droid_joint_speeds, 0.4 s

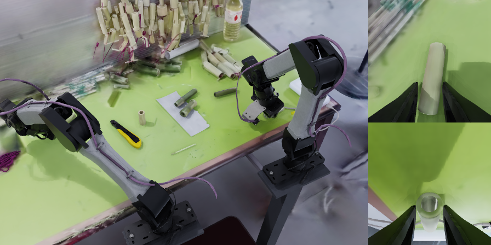R joints -2 90 38 -34 23 -99, 229 -305 18, 4 -40 -92, 99 11 -1, 34. L joints 31 147 116 -47 44 84, 510 397 19, 49 -52 -70, -81 -57 -14, 31. Camera -454 382 1014, 59 -29 -75, -44 -90 0

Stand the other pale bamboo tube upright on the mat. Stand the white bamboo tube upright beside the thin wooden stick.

[0.00, 0.00, 0.00, 0.01, 0.00, 0.00, 0.82, 0.00, 0.00, -0.01, 0.03, 0.00, -0.02, 0.84]
